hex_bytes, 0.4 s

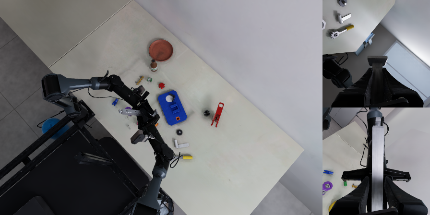R -95 1046 264, -48 9 87, 53 -76 38, 29. L -55 1080 275, 77 25 -58, 53 -76 38, 18. Camera 1337, 0 96 27, 100 0 0

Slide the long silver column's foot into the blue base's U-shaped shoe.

7FD803738800800800B6C800800800800800800FFF
